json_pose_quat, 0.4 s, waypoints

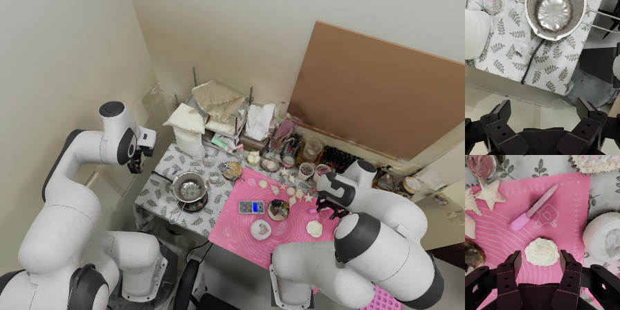R 225 -453 94, -25 15 -96, -49 -87 -1, 50. L 333 311 298, -1 1 -100, -100 2 1, 85. Camera -113 -44 1244, 46 1 -89, 5 -100 2
{"right": {"position": [0.225, -0.453, 0.094], "rotation": [0.043, -0.957, 0.250, 0.144], "gripper": 0.050}, "left": {"position": [0.333, 0.311, 0.298], "rotation": [0.003, -0.701, 0.713, 0.007], "gripper": 0.085}}

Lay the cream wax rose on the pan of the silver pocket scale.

{"right": {"position": [0.184, -0.436, 0.051], "rotation": [0.069, -0.905, 0.386, 0.168], "gripper": 0.085}}
